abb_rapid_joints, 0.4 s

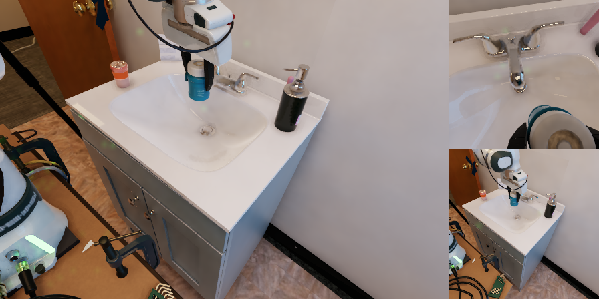R joints -63 -11 60 -145 10 145 45, 465 -39 108, 11 -2 -99, -14 -99 1, 63. Camera 37 -415 432, 59 38 -71, 60 -80 7
MoveAbsJ [-63.4,-11.4,60.2,-144.7,10.3,145.0,45.1], vmax, fine, tool0;
g_MoveTo 63.4;

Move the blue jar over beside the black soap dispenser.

MoveAbsJ [-74.7,-3.7,54.9,-141.9,2.2,148.1,38.8], vmax, fine, tool0;
g_MoveTo 21.8;
